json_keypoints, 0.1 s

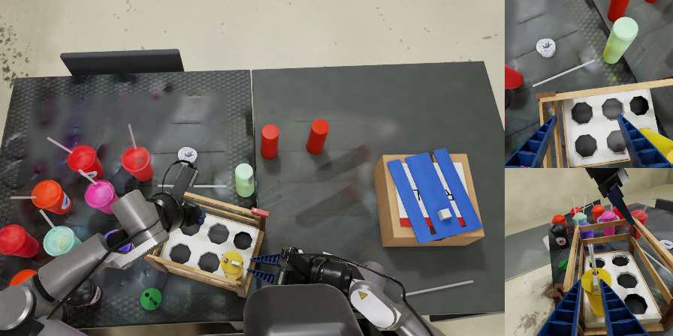R 258 27 217, 25 91 -33, 94 -31 -14, 23. L 421 190 219, 45 -21 -87, -42 -91 0, 75. Camera 67 30 1308, 38 -1 -92, -3 -100 -1
{"right": {"points": [228.1, -82.5, 255.7, 237.8, 33.6, 219.7, 278.5, 20.2, 213.6]}, "left": {"points": [367.2, 215.7, 323.0, 400.8, 147.5, 218.8, 440.6, 233.4, 218.4]}}

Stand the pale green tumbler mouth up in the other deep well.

{"right": {"points": [219.6, -115.0, 259.8, 231.8, 5.9, 248.7, 271.8, -7.5, 235.4]}, "left": {"points": [408.5, 168.0, 315.9, 438.1, 96.5, 212.6, 483.5, 180.6, 211.5]}}
